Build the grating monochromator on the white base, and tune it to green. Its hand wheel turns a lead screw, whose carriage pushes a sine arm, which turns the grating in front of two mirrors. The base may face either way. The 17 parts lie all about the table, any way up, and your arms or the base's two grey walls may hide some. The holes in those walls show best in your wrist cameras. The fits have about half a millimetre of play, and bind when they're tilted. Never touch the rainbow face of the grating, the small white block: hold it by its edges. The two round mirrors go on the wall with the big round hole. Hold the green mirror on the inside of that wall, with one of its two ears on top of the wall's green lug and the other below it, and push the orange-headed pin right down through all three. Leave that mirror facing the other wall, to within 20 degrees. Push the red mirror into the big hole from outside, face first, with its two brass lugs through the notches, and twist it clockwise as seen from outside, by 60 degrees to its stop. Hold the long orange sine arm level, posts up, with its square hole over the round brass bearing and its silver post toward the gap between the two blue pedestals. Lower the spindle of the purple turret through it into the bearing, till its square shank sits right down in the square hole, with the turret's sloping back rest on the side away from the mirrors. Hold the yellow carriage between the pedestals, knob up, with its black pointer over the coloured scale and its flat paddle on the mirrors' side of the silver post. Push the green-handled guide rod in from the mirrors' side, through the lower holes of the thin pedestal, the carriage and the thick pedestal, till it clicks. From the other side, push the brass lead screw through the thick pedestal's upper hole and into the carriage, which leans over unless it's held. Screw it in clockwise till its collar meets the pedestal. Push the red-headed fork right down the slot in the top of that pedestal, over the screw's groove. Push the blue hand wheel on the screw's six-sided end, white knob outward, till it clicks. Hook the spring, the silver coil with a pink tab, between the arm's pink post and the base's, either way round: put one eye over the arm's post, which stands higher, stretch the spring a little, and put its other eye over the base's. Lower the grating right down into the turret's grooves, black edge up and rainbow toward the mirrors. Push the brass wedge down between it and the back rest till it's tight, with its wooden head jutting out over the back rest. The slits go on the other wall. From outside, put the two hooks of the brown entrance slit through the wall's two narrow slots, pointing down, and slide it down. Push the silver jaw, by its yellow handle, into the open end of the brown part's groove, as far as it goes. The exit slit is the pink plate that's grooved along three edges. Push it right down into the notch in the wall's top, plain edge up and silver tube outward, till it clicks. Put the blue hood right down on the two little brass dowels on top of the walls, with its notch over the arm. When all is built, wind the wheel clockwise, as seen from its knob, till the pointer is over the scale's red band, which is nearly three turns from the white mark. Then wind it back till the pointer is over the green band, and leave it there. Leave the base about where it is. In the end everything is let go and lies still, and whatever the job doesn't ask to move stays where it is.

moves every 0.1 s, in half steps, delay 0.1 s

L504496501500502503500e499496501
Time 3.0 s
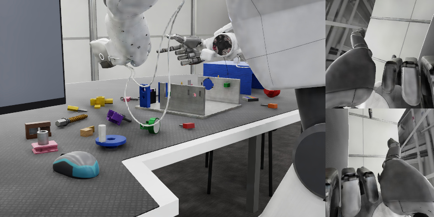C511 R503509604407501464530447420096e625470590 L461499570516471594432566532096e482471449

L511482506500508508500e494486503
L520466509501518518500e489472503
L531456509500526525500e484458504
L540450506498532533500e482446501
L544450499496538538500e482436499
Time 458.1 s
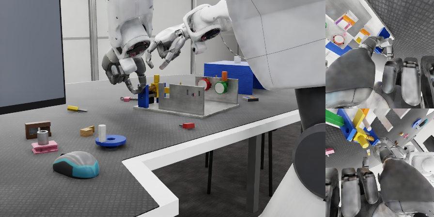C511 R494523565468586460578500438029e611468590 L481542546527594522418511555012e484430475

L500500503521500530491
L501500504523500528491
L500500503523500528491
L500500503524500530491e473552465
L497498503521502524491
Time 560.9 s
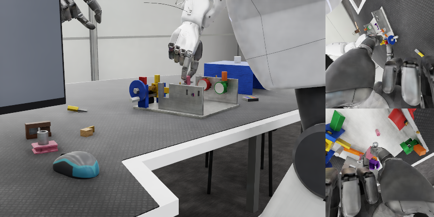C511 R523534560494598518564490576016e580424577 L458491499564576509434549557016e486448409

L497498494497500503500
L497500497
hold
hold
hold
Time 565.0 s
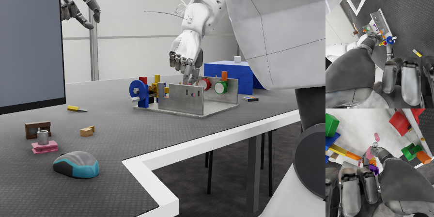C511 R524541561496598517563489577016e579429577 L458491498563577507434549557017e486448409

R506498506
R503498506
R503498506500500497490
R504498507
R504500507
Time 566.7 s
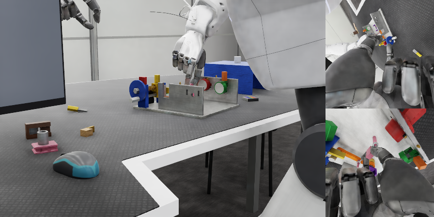C511 R526541564492599513564496577016e582430580 L458491498563577507434549557017e486448409

R500506503494502506490e497504500
R500506503494500506490e497504500
R501504501
hold
hold
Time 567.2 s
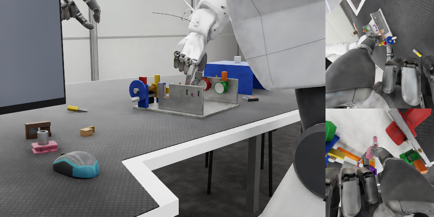C511 R526542564488599508564501577016e582432580 L458491498563577507434549557017e486448409

hold
R501500501500502500521
R501500501500500500521
R499500501500500500514
hold
hold
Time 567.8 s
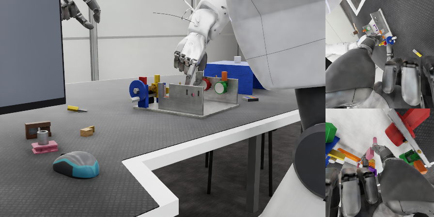C511 R526542564488599509564501577030e582431581 L458491498563577507434549557017e486448409

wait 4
R501488499
R503476497
R501472501
R501472501
R503470500
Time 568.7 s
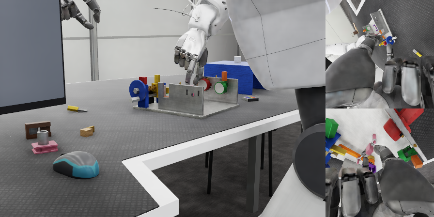C511 R527538564488599508564502577030e584428580 L458491498563577507434549557017e486448409

R503474500
R501474501
R500472500
R500470500
R503472500
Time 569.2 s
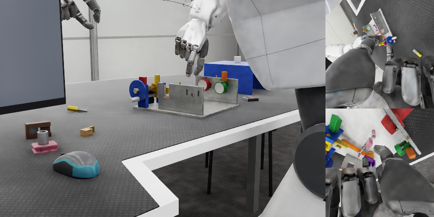C511 R527531563488599508564501577030e586422580 L458491498563577507434549557017e486448409

R503472500e503472489
R503474500e499474487
R500486500
R500496500
hold
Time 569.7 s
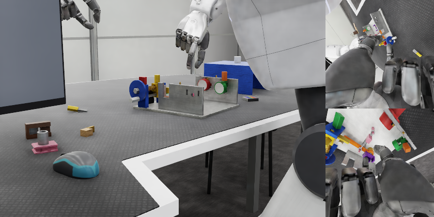C511 R528525563488599508564501577030e588417579 L458491498563577507434549557017e486448409

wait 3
R503498508499506501500e506498503
R514496528494522503500e525494511
R531492554489544508500e552490524
R548490577484564513500e579488531
R562490591479580515500e597490533
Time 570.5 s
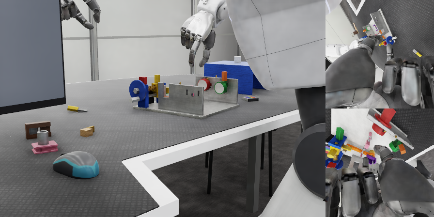C511 R532524571485599505580509559030e596416582 L458491498563577507434549557017e486448409

R579492596474594517500e614496530
R596500594472604517500e629504524
R609512581467610515500e633516517
R619524560463610514500e631528508
R620536533463606511500e624536498
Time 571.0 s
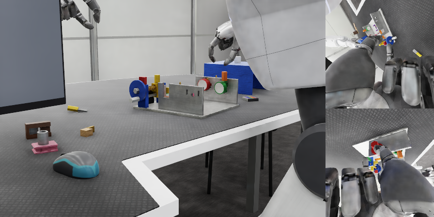C511 R553524594473596499591525466030e626418588 L458491498563577507434549557017e486448409

R615546505462598507500e612544490
R599550481460584503500e596548486
R578546465465568501500e575544485
R555538462472550500500e554536486
R531522475483528500500e531522492
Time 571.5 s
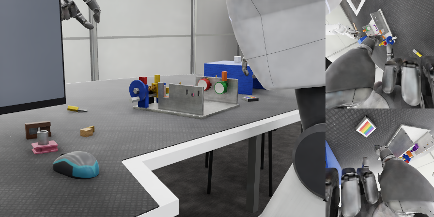C511 R577535594466594491537505407030e652428586 L458491498563577507434549557017e486448409

R510508490494510500500e511508497
hold
hold
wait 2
R500504500e499502501
R500516500e494514506
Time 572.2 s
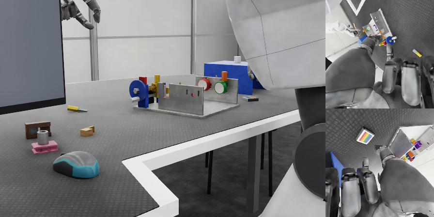C511 R579537592465593490529500404031e655431585 L458491498563577507434549557017e486448409

R499530501e493526510
R500536500e493532510
R503534500e496530507
R503522500e499520504
R501508499e499506501
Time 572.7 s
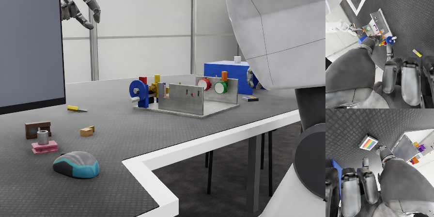C511 R579544592465593490529500404031e653437587 L458491498563577507434549557017e486448409

hold
hold
hold
hold
R500500500500500500528
R500500500500500500528
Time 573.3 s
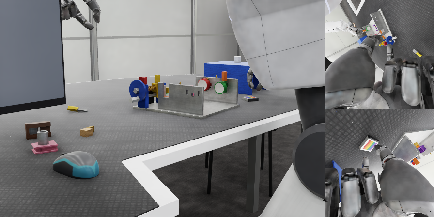C511 R579544592465593490529500404037e653438587 L458491498563577507434549557017e486448409

R500500500500500500514
hold
hold
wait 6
R499508499
R496514499
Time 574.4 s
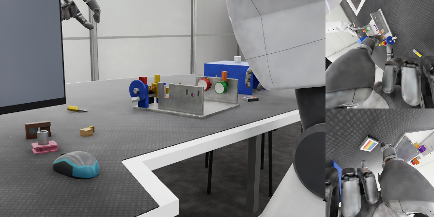C511 R579545592465593490529500404057e653438587 L458491498563577507434549557017e486448409

R496516499
R496514499e513520496
R497512500e516520493
R500512500
R499510499
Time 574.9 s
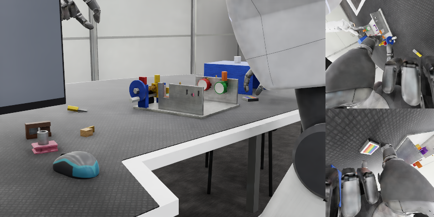C511 R578548592465593490529500404057e654442587 L458491498563577507434549557017e486448409

R499510499
R497508500499500499500
R497508500e508512497
R499506499e514512494
R501506499
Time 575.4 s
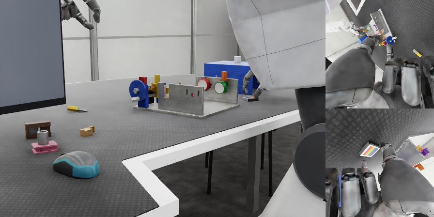C511 R577550592466593489529500404057e652444588 L458491498563577507434549557017e486448409

R499506499
R497506500
R497506500
R499506499e507510496
R500506500e510512496
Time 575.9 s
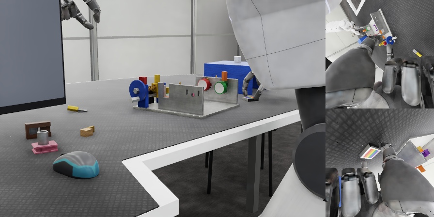C511 R577552591466593489529499404057e651446588 L458491498563577507434549557017e486448409

R501508501
R497508500
R496506499
R499504499
Re507506496
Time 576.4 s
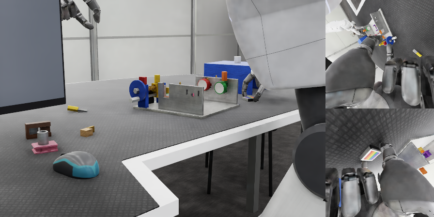C511 R576554591466593489529500404057e651447588 L458491498563577507434549557017e486448409

Re510506496
hold
hold
hold
hold
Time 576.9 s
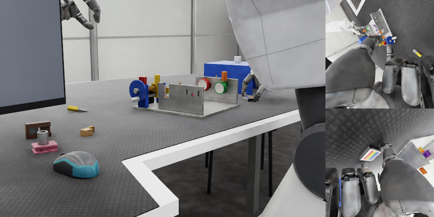C511 R576554591465593489529500404057e652448588 L458491498563577507434549557017e486448409

R500502500500500500472
R500502500500500500472
R503498503501502499489e496502501
R504498499500500497492
R501500499500500500492
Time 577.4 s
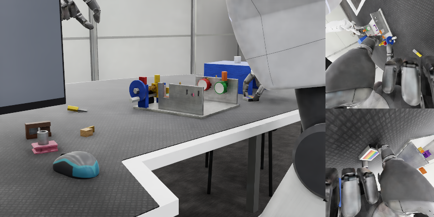C511 R576553591466593489529500404042e652447588 L458491498563577507434549557017e486448409

R499500501500500500492
R499502501
R500504500
Re510508496
Re511508494
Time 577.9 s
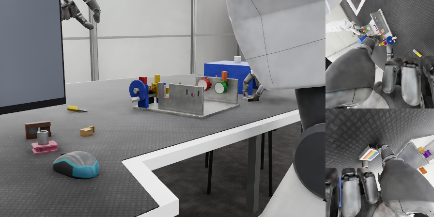C511 R576553591466593490529500404042e652447588 L458491498563577507434549557017e486448409

R503504500
R503504500
R504502499
R504502499
R504504499
R503504500
R503502500
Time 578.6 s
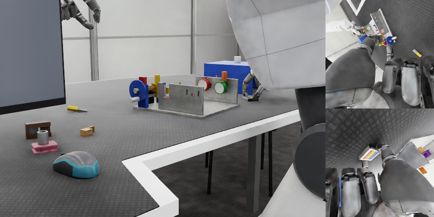C511 R576553591465593490529500404042e653448588 L458491498563577507434549557017e486448409

R504502499
R504504499
R503504500
R503502500
R504502499
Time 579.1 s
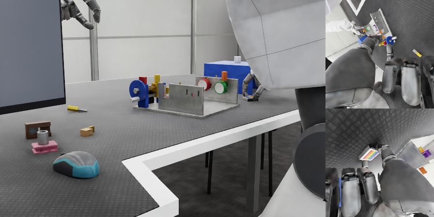C511 R576553591465593490529500404042e653448588 L458491498563577507434549557017e486448409

R504504499
R503504500
R503502500
R504502499
R504504499
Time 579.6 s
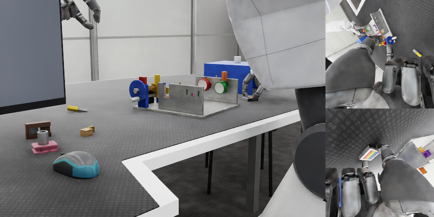C511 R576553591465593490529500404042e653448588 L458491498563577507434549557017e486448409

R504504499
R504490499
R503478500
R497470503
R499472501
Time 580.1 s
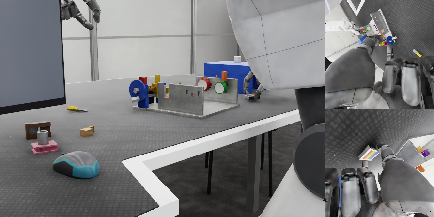C511 R577551591467594489529499404042e657447586 L458491498563577507434549557017e486448409

R499472501
R499470501
R500480503
R500482503
R499474501
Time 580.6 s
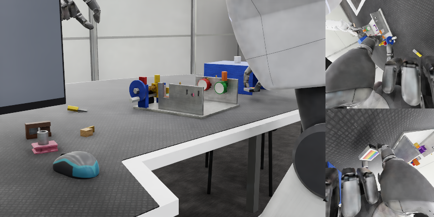C511 R577545591467594489529499404042e667448579 L458491498563577507434549557017e486448409

R499470501
R500470503
R500470503
R500470503
R500482503
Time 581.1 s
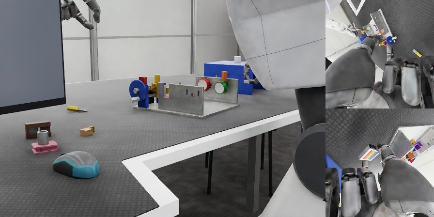C511 R576537591466594489529499404042e677453569 L458491498563577507434549557017e486448409

R501482504
R500474503
R501472501
R503472503
R501470504
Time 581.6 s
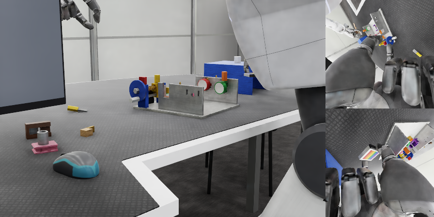C511 R576531591466593489529499404042e681455563 L458491498563577507434549557017e486448409

R501470504
R503482503
R503482503
R503474503
R503472503
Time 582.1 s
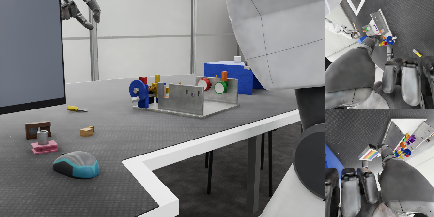C511 R576525591466593489529499404042e683456559 L458491498563577507434549557017e486448409

R501472504e506488492
R501472504e506486494
R501472501
R503482503
R503494503
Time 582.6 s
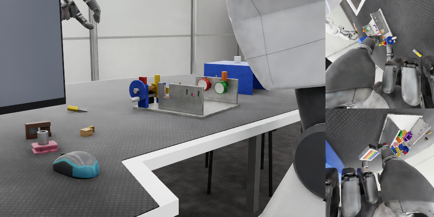C511 R576518591466593489529499404042e685455556 L458491498563577507434549557017e486448409

R503498503
R503498503
R501498504
R501498504
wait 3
Re501500499
R496498499497500503490e499500501
R490496499496500504490e496498507
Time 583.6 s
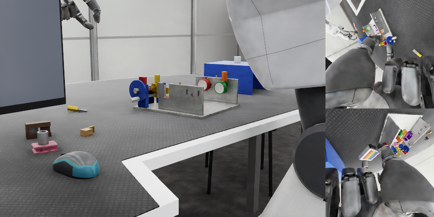C511 R576518591466593489529499404042e685455556 L458491498563577507434549557017e486448409

R483494497494500506490e493498513
R479494496490502507490e490496518
R476492496489502508490e487496521
R470488496487502510490e486494525
R465486496484502510490e483494528
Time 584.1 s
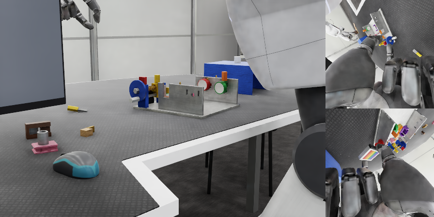C511 R572516591460590482527493404042e683454560 L458491498563577507434549557017e486448409

R462484496484502510490e480492531
R460482494483504511490e479490532
R458480494480506511490e476488532
R456478496480506511490e473488535
R455476497479506510490e470484535
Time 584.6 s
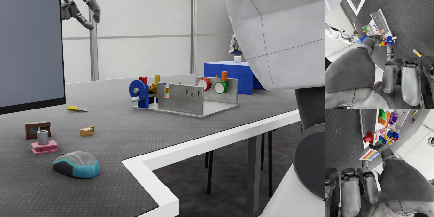C511 R562511590451581469524479405042e677452569 L458491498563577507434549557017e486448409

R452472497477508511490e466482537
R449470497477510511490e463482537
R448472496475510508490e460480537
R446472497475510508490e457478537
R448472498476512507490e456474535
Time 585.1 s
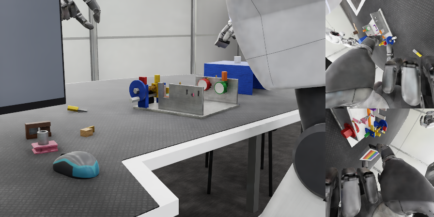C511 R549504590440568457519459411042e668447578 L458491498563577507434549557017e486448409

R446466500475514506490e453470532
R446466500475516506490e452470531
R446468497475516503490e450470527
R446470497476516501490e448468524
R448472498475518500490e446466522
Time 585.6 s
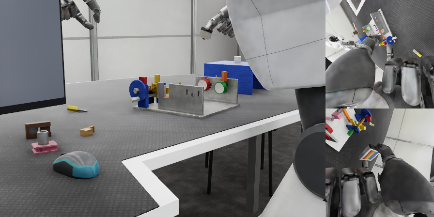C511 R535496591431553451508439421042e655439586 L458491498563577507434549557017e486448409

R449472497475518500490e446464517
R451472493476518499490e446462514
R452474491479518496490e445462510
R453476490477518494490e445462507
R455476489477520494490e445462504
